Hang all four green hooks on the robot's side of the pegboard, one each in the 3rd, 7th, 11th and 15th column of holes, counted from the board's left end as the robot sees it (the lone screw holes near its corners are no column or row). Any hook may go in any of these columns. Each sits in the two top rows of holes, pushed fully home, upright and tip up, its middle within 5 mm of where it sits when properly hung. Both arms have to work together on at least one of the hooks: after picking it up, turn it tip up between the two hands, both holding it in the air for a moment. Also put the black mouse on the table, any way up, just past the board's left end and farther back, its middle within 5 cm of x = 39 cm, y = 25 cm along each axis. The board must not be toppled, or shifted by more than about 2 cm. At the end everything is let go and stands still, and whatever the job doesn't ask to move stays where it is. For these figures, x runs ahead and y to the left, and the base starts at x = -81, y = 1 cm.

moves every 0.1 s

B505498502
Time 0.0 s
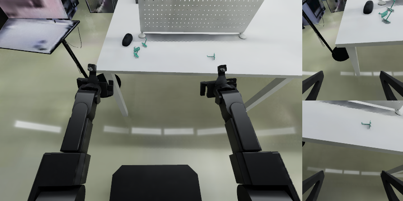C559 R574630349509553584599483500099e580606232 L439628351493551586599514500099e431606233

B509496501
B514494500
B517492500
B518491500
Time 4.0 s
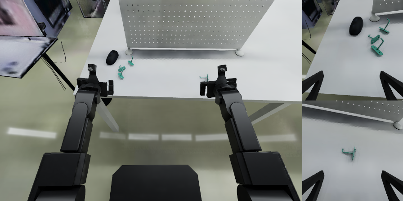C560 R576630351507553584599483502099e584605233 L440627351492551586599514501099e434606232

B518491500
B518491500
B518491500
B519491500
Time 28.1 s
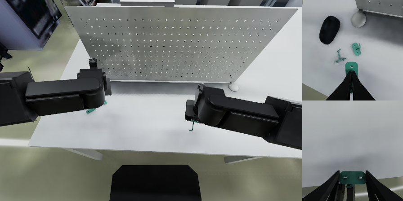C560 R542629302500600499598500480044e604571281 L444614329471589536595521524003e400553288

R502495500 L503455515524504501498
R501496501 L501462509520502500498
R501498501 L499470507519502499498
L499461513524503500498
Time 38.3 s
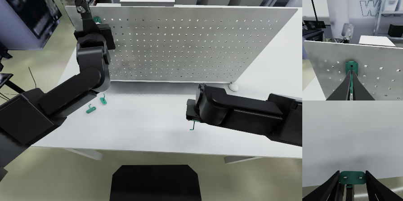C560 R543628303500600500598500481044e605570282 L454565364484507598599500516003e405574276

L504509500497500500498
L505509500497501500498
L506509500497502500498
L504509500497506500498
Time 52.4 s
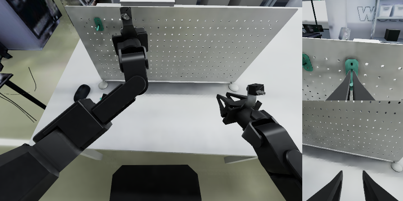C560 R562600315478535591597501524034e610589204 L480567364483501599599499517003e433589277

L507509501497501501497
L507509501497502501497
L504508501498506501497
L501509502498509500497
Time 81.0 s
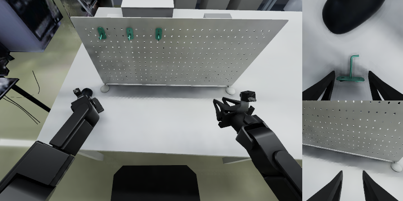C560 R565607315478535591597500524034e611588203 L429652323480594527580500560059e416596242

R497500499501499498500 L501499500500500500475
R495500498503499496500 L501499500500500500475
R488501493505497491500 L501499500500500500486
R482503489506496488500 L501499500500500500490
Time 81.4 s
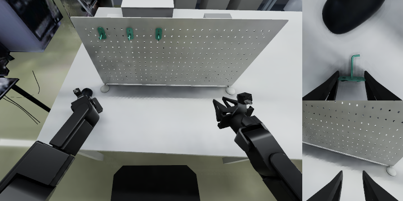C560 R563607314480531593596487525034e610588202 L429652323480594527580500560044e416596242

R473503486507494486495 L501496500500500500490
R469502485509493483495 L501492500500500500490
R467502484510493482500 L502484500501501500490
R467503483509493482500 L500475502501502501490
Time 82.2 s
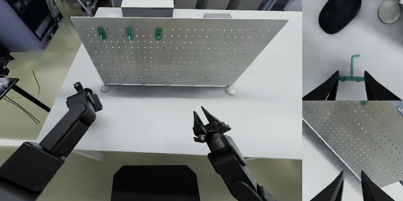C560 R542605303475512596566429526028e604591199 L435641323486594531589498545044e410592242

R470509484508494481500 L516483496503525501490
R471510484508494480500 L515487492502525502490
R471509484508494481500 L515489491502526502490
R471509484508494481500 L517489492502526501490
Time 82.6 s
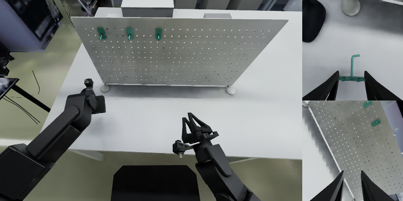C560 R531606297469504595539409517028e601593199 L444637322500593537599497510044e403587240

R471509484509494481495 L515488492502525501490
R470509484509493481495 L515489492502525501490
R471509487507494482500 L515488494503525502490
R473507492507495483500 L515488494502525502490
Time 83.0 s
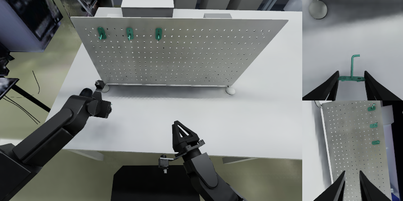C560 R521607291462501593510401505023e598595199 L453635318514592536596496474044e397582241

R477504499506496489500 L516486497503526501490
R481503505504497493500 L514484500504525501490e488484510
R488502509502498495500 L513487498503525502490e490485511
R492502509 L515488497503525501490
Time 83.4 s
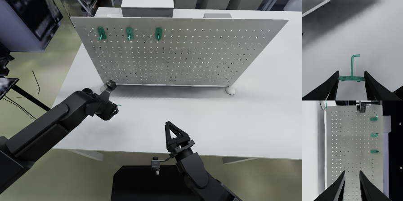C560 R515608292459500591501400500023e596597202 L462630316528591532580496440044e394578245

R495501506 L513488498503524502490
R496501503 L510489498502524502490
R497502501 L512491498502524501490
R497502501 L509493500502523502490
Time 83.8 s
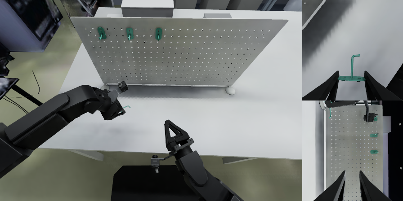C560 R515608293459500591500400500023e595597202 L472625314540589522552498415044e393574253

R497502501 L509494498501523502490
R497502501 L511493499500523501490
R498501502 L513492499500524501490
R499500502 L515493501500524500490
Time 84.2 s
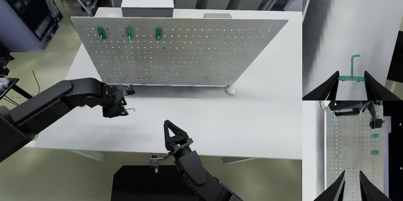C560 R514608293459500591500400500023e595597203 L478622312545589507518499402044e395569263

L520492500500524499490
L520493500500523500490
L520493499499523499490
L520493499499524499490
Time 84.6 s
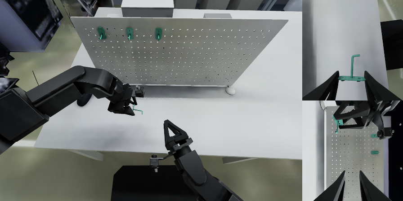C560 R514608293459500591500400500023e595597203 L487619309547588490481499402044e402567275

L519493500500524500490
L519492500500523500490
L520492500500524499490
L520493500499524499490
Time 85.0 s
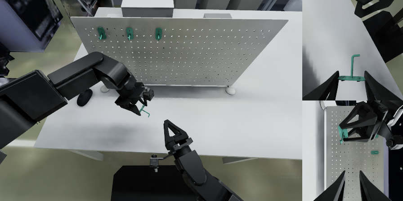C560 R514608293459500591500400500023e595597203 L495615307543586472447499415044e412564287

L519494501500523500490
L519493501500523500490
L520493499499523500490e533472534
L522492501500523499490e533452540
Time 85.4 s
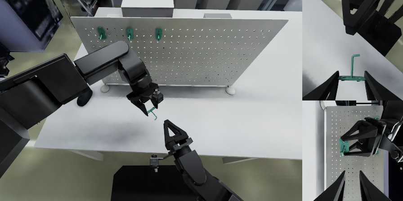C560 R514608293459500591500400500023e595597203 L503614306532585457422499438044e426559298

L514486501502522500490
L514487497502520500490
L512495491500515499490e521470517
L507497490499510500490e515467515
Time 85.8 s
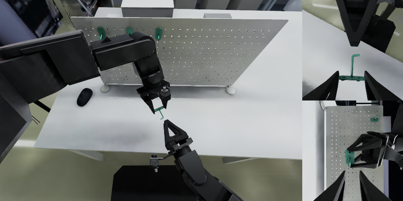C560 R514608293459500591500400500023e595597203 L509611305525584451410501456044e436546308

L495497502503505503490
L496497503
hold
L499501498
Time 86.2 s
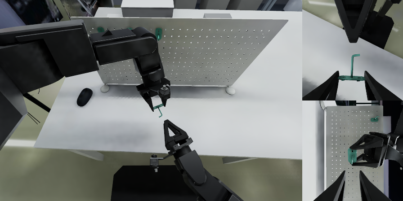C560 R514608293459500591500400500023e595597203 L509610306522585453409501458044e437541310

L499501497
L499501498
L500500498
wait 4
B503503500
B506506500
B509510500
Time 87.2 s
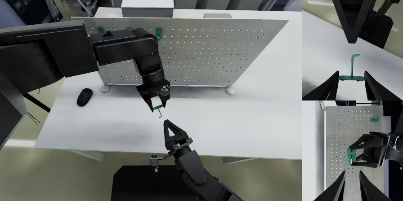C560 R514608294459500591500400500023e595597203 L508610306522585453409500459044e437541310

B511513500
B512514500
B512515500
B512515500
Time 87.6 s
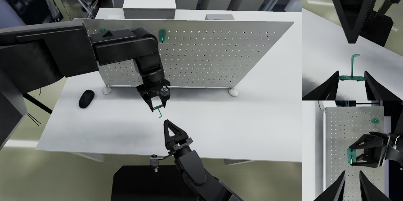C560 R510610293460500592500400500023e590599202 L504612306521585452408500460044e433543311

B509511500
B506508500
B503504500
hold
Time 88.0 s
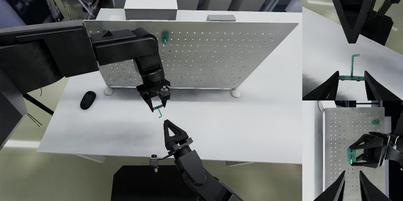C560 R511609293458500591500400500023e593598204 L505610305522585453409500458044e434541308

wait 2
R497501506501501500500
R494502513502501501500
R490502522504502502500
R490503525504502502500
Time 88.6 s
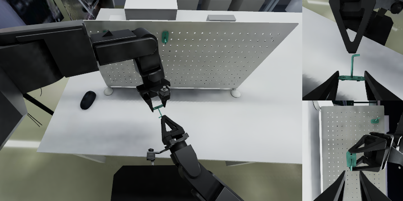C560 R508609298459496591502400497023e589600207 L505610305522585453409500458044e434541308

R490504522
R493502519
R495499513
R497498510
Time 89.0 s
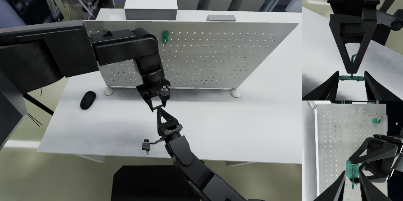C560 R505609305460494591502400495023e585603213 L505610305522585453409500458044e434541308

R499500505
R500500503
R500500502
hold
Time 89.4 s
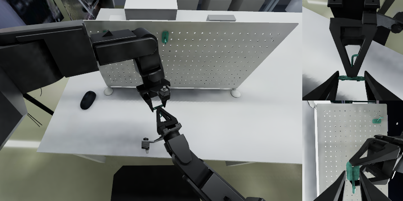C560 R505609306460495591502400495023e584603214 L505610305522585453409500458044e434541308

R501499501500500500477
R501499501500500500477
R501499501500500500490
hold
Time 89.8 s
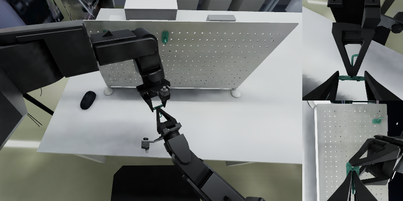C560 R505609306460495591502400495003e584603214 L505610305522586453409500458044e434541308

hold
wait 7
L500499500500500500518
L500499500500500500518
L500499500500500500514
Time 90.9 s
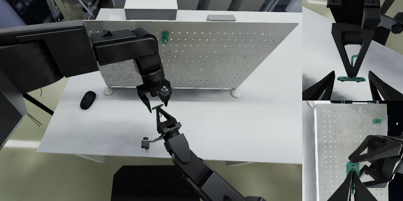C560 R505609306460495591502400495003e584603214 L505610305522585453409500458060e434541308

hold
hold
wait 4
L498494503
L497489506
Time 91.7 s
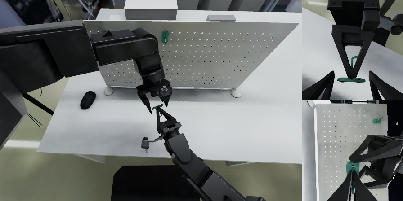C560 R505609306460494591502400495003e584603214 L505609305523585452409500458060e433539308

L492480512501499500500
L487471520502498500500e492457507
R502497502500501502498 L480471520501492499500e478459502
R504495504500502505498 L465479522504488502500
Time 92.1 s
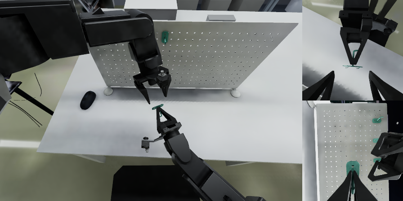C560 R505609306460494591504400495003e584603214 L502599310526585454412502453060e429529309

R509489509499503510498 L462496511501481498507
R513485513498505515498 L462508499500477496507e443501477
R516477518499507520498 L459518493500475496508e441503471
R518472520499508523498 L452520490499477499500
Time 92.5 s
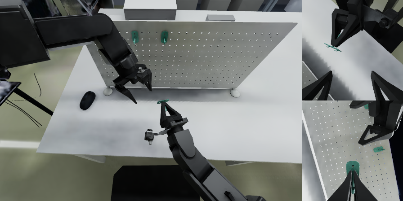C560 R510605311468491594527404500003e582604214 L490600312545583467432509427069e410529300

R520468522500508524498 L457518489499476497506
R520466524500508525498 L459520486499476497500
R520465524500508525498 L459518484498476496506
R520464523500508525498 L460516486498476496505
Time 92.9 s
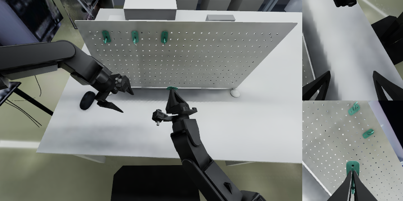C560 R518596319482488598559419500003e577605215 L475608309559580485462511408076e391533284

R521464522500508525498 L462515488499476496507
R521464522500509525498 L462514488500476495505
R521464522500509525498 L462514490499475495506e469505451
R521464522501508525498 L461515491499475496500
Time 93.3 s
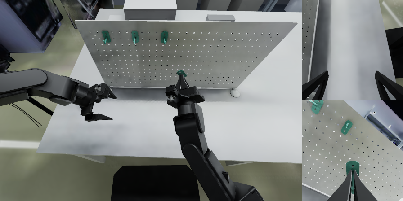C560 R526586328497489599583444496003e569607219 L462614307565575508498513401083e379536267

R522464522501508525498 L463514499500475496500
R523464521500509525498 L463514502499476496500
R521464521500509525498 L462514508499476497500
R521464521501509525498e484500532 L461516512499475497500
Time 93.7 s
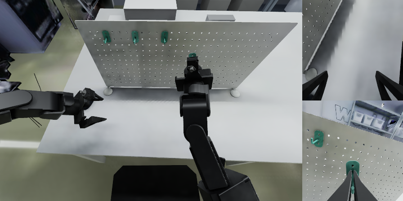C560 R534576336512496599596477487003e561608226 L451619310565570530532511406084e374537257

R518470523501507521498e491498537 L457517515500474498505
R512474525501505516498 L455518514499474498505
R508487525500504511498 L456518513499474498500
R502495527500503509498e498494532 L455518514500474498500
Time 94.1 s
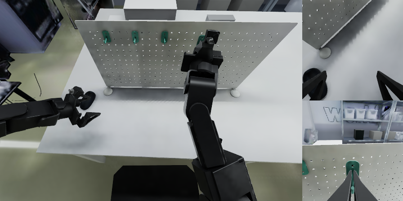C560 R539568345520499598598499480003e557607238 L438625316554565552564507424088e372539252

R497505524499501504498e508494528 L456517513500475498500
R491506521 L456517513499475498500
R495507513 L457516514499475498500e500512489
R497506508 L460517515500475498500e502515490
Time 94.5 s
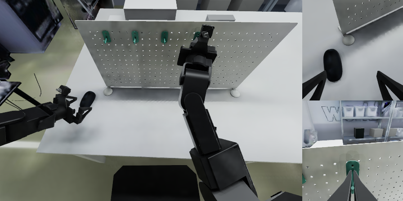C560 R537570352520500598598501480003e558606246 L421630322535564569588503452088e372542249

R499501504e513496511 L468516512500478497505
R499500502e516496512 L478513511500483497505
R498497503501499497498 L483508508500489498500
R499499502 L487506505500493500500
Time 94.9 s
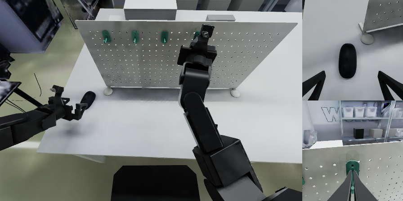C560 R537570352520500598598501480003e561605248 L413634326522562575596500472093e373546248

R498500502 L492505502500496500500
Re506498505 L498503500
Re506498505 L499503500
L499502500
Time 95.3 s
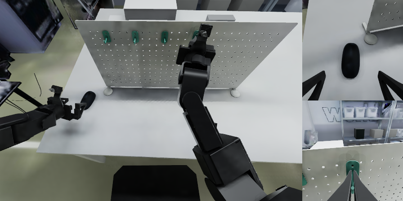C560 R536570353520499598598501480003e562605249 L412635326521562575596500474093e373547248

L499502500
L498502500
hold
hold
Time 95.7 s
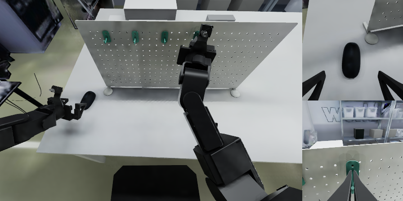C560 R536570353520499598598501480003e562605249 L412635326520562575597500474093e374547248

hold
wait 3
R499502503500501499498 L501507504
R498503507 L502515508500501501500
R496504509 L503524514500502501500
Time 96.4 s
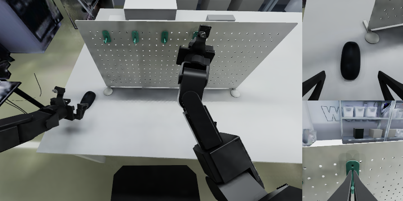C560 R536572354521500598598499479003e562604250 L413639328522562575596499473093e376551249

R497502509 L501526517501503501500
R498501507e505495511 L497525517
R499501507e507495512 L495520516
R496498505 L496513513500500502491
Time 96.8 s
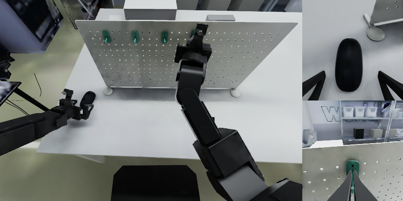C560 R535572357521499598598500479003e563603254 L414649332523562575596498472091e381558254

R500501503 L497508509500501502491
R500504503498501500498 L497503507501501502494
R499507503497501500498 L497500506
R498509502497500500498e504497505 L500499504
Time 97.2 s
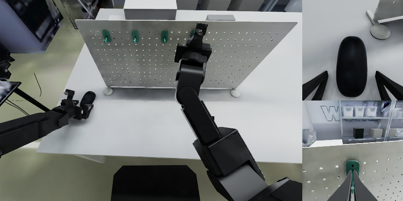C560 R535573357521500598598500479003e563603254 L413652334522563575596499472083e382560255

R497511502496500500498e505497504 L501497504
R496509502497500499498 L501497504
R496510500497500499498 L500497504
R494511501497499499498 L500496504
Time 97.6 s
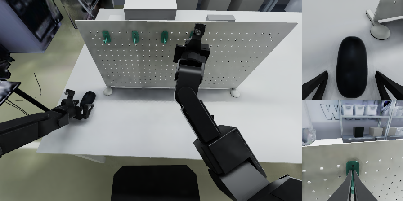C560 R535573357521501598598500479003e565602256 L413652334522562575596500472083e382560256

R494511501497498500498 L501497503
R495510502497494500498 L501498501
R497510502496490500498e522496499
R501509501497489499498e528495498
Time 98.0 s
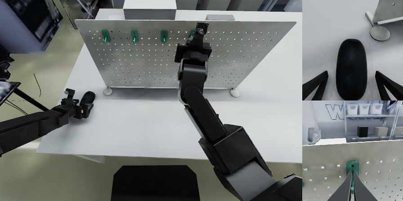C560 R534573359513502599599501487003e569602257 L413651335522562575596500471083e382560256

R503508499498490498498
R504508499497492499498
R504508498497494500498
R504508497498497500498
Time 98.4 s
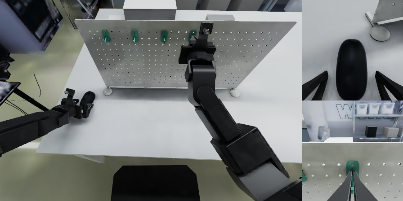C560 R534574359501503600600500499003e577600256 L413651335522562575596500471083e382560256

R504508496
R504505496
R504504496
R503504497
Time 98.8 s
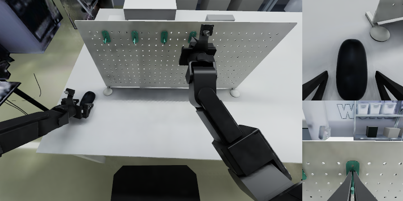C560 R534574358501503600600499499003e578600255 L413651335522562575596500471083e382560256

R503504497
R503504497
R503504497
R503504497
R503504497
R502504497
R502504498
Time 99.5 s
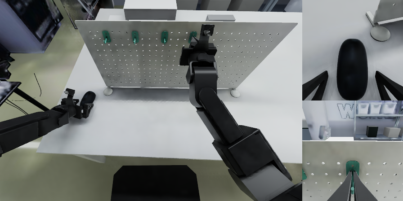C560 R535574358501503600600499499003e578600255 L413651335522562575596500471083e382560256

R501504498
R501504498
R500504498
R500503498499500500518 L499499500500500500461
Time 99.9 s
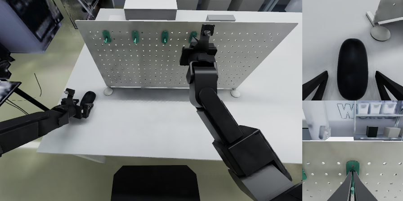C560 R535574358501503600600499499004e578600255 L413651335522562575596500471077e382560256

R499502499499500500518 L500499500500500500461
R499500499500500500515 L500500500500500500475
R498493502 L500500500500500500492
R498492498 L499499500500500500492
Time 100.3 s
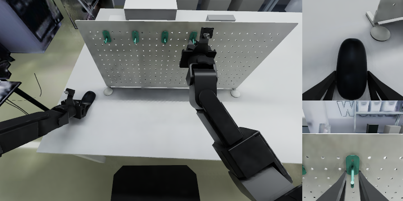C560 R535577357501505600600500499020e578601253 L413651335522562575596500471054e382560256

R498492493 L500499500500500500492
R498493479 L500496500
R497492467 L500492500
R494491460 L501486506500497499490
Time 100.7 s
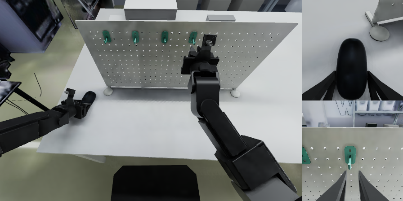C560 R536578348502507600600499498020e579602247 L414651334522563575596500472054e382559256

R493490460 L499480513500495499490
R494488470503499501500 L497478530501489499490
R495490479 L496477544503483499490
R497490491 L501483560503479499490
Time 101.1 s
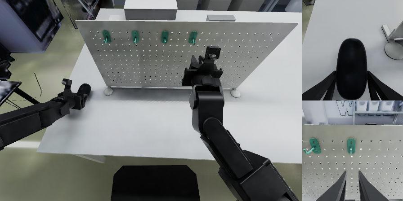C560 R535577338502506600600499498020e580604239 L409645345506564577599503490053e384559260

R497491496 L511494566502477497490
R497491500 L507499565502477498490e546528537
R497492500 L499501559502477499490e549523537
R497492500 L491507543501481499490
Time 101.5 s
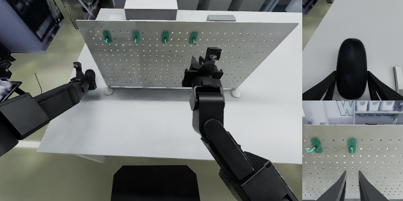C560 R535577337502506600600499498020e580604238 L413644369486562577598500518053e400568273

R497492500 L491513530500486500490
R498492501 L489516514499491500490
R499495501 L492518504499494500490
R499496501 L493513500499497500490
